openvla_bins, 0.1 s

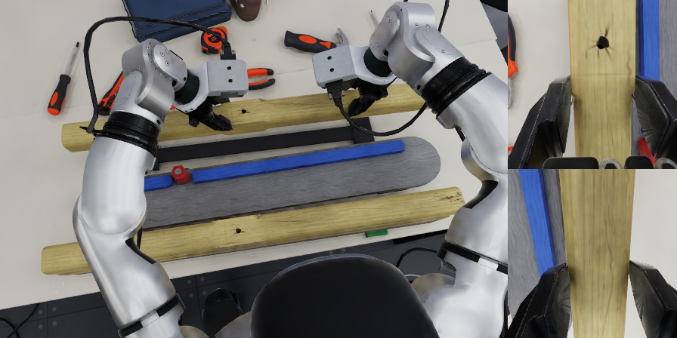R 160 -117 587, -18 34 92, -13 -94 31, 43. L -46 -92 580, 49 21 85, 12 94 -31, 43. Camera 682, 0 -30 -95

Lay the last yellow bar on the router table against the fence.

129 129 128 128 128 128 0 129 129 128 128 128 128 0
